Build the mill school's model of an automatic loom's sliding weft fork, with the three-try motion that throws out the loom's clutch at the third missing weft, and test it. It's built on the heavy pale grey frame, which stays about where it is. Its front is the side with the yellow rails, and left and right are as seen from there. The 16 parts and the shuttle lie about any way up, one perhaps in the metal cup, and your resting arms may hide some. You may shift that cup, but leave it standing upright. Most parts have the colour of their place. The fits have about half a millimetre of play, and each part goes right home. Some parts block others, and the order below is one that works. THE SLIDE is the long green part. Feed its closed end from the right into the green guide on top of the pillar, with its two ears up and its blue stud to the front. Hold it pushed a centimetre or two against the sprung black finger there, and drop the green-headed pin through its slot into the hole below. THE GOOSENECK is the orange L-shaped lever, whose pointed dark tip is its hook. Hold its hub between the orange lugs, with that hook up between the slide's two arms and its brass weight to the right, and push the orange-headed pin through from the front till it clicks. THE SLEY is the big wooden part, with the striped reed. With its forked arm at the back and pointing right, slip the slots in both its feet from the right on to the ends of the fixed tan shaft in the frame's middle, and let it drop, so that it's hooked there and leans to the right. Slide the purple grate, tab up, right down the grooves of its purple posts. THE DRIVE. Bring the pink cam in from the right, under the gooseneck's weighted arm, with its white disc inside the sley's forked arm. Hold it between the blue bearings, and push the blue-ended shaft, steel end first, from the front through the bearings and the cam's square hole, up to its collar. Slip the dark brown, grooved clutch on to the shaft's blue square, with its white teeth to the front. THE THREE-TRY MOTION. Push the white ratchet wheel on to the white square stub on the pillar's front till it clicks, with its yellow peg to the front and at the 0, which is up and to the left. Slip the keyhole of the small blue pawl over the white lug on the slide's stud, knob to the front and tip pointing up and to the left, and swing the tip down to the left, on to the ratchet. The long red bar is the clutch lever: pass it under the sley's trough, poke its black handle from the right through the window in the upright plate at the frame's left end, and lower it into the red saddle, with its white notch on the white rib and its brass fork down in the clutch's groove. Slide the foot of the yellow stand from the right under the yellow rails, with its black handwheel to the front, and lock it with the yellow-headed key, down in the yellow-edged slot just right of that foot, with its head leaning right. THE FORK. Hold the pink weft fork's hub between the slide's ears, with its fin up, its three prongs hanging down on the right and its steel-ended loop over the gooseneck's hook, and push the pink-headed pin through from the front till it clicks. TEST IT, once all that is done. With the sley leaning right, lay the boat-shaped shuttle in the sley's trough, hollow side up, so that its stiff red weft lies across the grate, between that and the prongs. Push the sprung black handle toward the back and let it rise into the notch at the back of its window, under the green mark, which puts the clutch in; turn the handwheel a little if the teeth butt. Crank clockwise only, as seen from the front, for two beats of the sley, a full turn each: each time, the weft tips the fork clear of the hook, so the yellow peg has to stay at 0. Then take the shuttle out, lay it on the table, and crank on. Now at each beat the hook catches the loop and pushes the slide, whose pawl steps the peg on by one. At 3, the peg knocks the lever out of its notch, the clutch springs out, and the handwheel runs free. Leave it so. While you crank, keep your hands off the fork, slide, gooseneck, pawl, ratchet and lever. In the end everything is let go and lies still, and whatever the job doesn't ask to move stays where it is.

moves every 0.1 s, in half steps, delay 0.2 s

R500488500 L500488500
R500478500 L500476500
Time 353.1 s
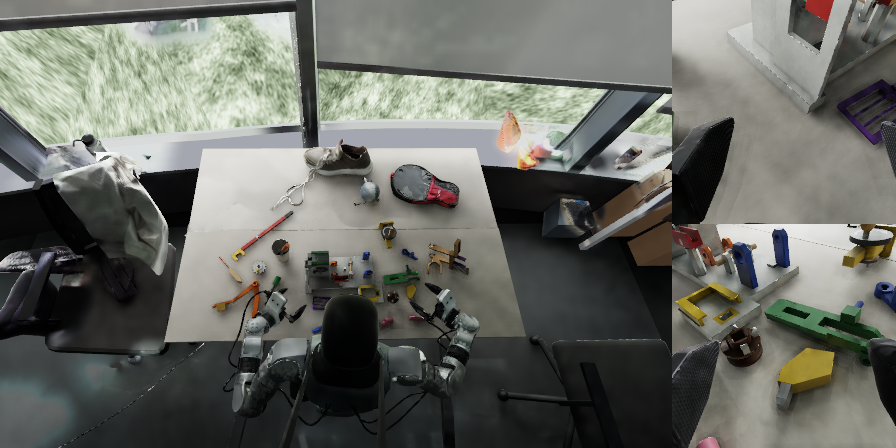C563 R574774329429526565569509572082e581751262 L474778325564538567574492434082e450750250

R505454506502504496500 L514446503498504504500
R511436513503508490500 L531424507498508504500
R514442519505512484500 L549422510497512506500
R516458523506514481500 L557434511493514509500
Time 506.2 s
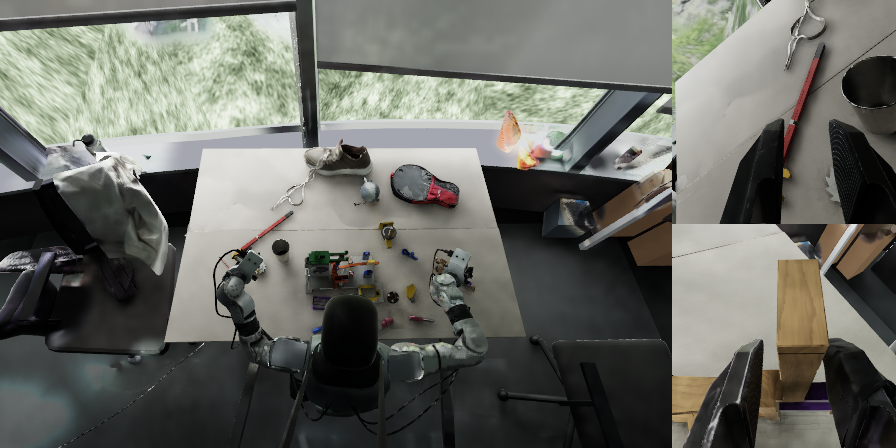C563 R614764349568549555573467440032e592727281 L443750354523543587577547457024e451758282

R500500500500498498468
R502500500500500500482
R502500500500500500491
R502500500500500500491
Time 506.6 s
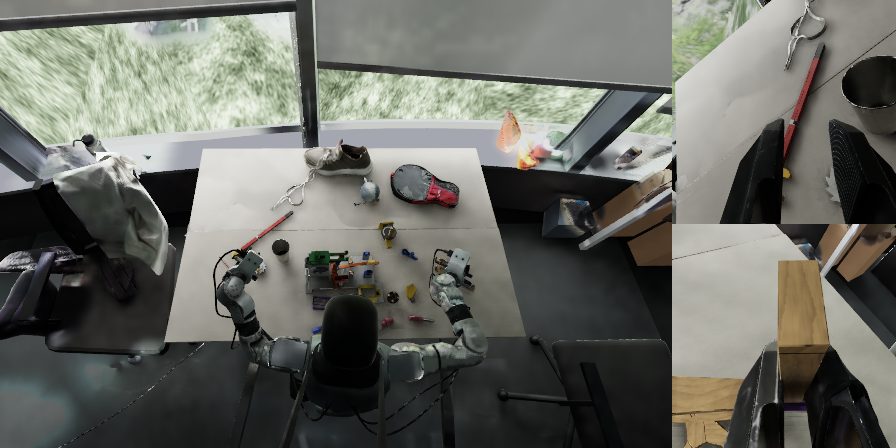C563 R614764349567548556573466441011e592727281 L443750354523543587577547457024e451758282

R502500498500500500491
hold
hold
hold
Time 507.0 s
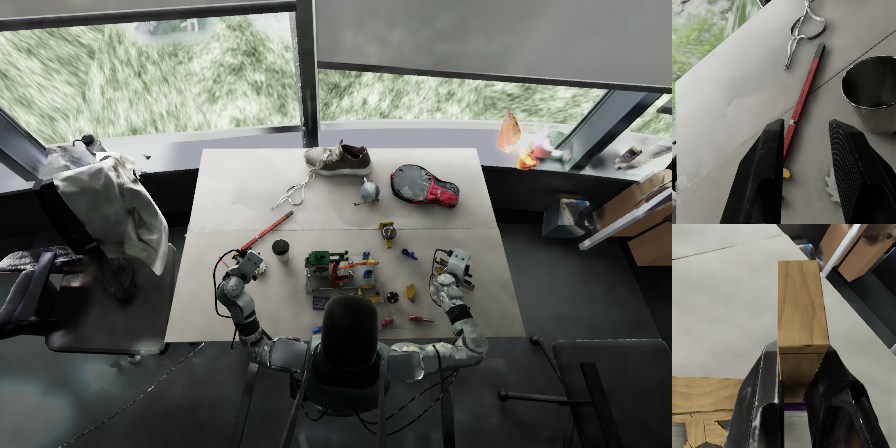C563 R614764350567548556573466441011e592727281 L443750354523543587577547457024e451758282

hold
R500488500
R500474500
R480448500511494493491
R460428502525488486491
R442424503534484481491
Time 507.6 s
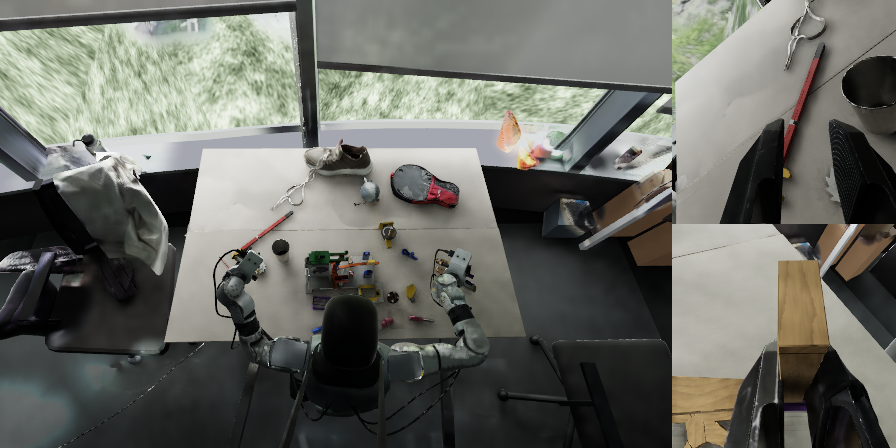C563 R614760349568547556573465441011e593725280 L443750354523543587577547457024e451758282

R438422506538482478491
R438426504540478478491
R440430501538478476491
R438436502538476476491
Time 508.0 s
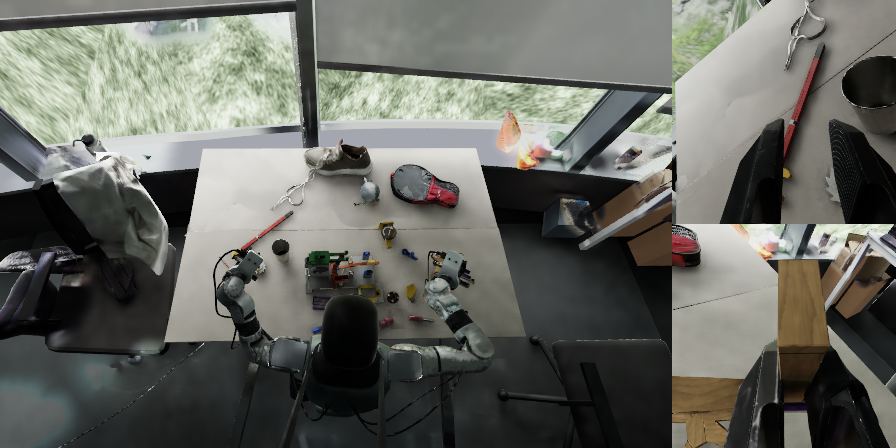C563 R605749348566527570575467442011e593722277 L443750354523543587577547457024e451758282

R438440502536474477491
R438450498532474475491
R438454498532472475491
R437460496530472475491e499526490
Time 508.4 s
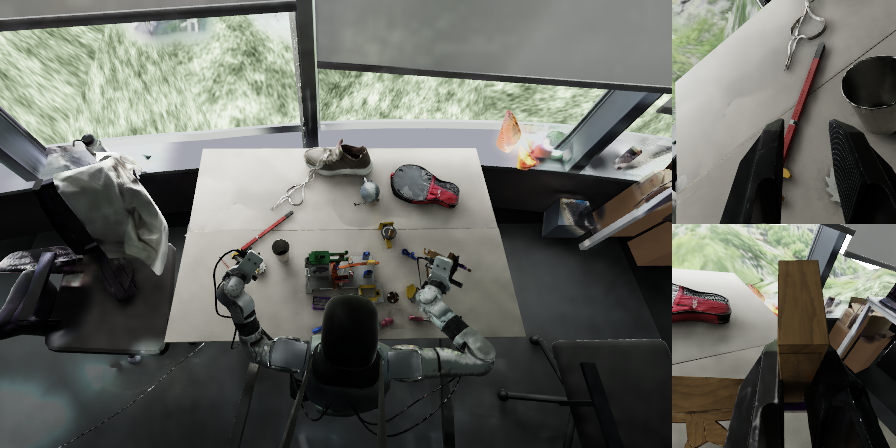C563 R595738348557501582578468446011e594723274 L443750354523543587577547457024e451758282

R437466496528472475491e497530490
R436464498528470473491
R438464498530470471491
R437476494526470472491
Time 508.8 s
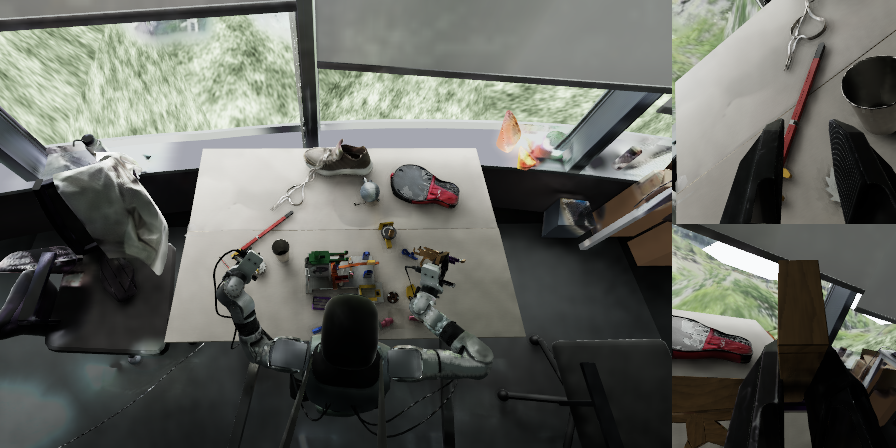C563 R585732348542479588581464453011e593726273 L443750354523543587577547457024e451758282

R439484494522470472491
R439490494520470472491
R439494494518468472491
R439498494517468470491
